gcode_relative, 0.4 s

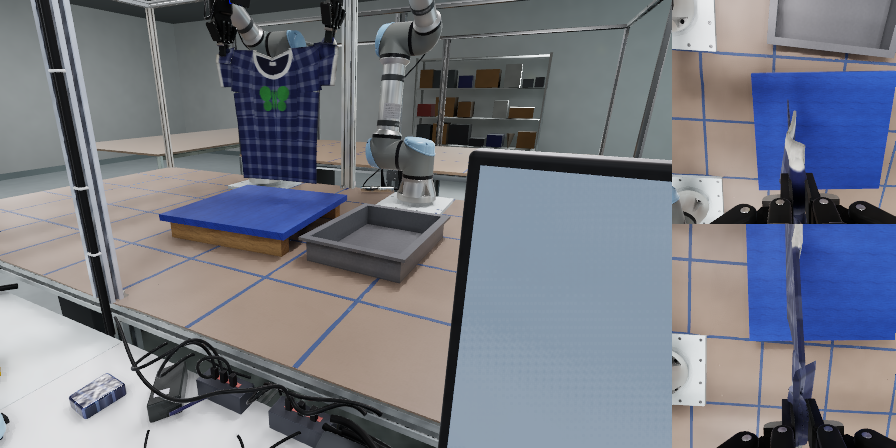R 386 -204 550, 0 -1 -100, 100 9 0, 12. L 357 179 573, 1 -19 -98, 100 8 -1, 12. Camera 1451 774 411, -84 -44 -31, -46 89 0

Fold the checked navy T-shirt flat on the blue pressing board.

T1 G91 G1 X-1.3 Y-0.7 Z2.2 A-1.2 B0.2 C0.0 S0.3
T2 G91 G1 X-2.0 Y1.1 Z-0.8 A0.0 B0.0 C0.0 S0.0
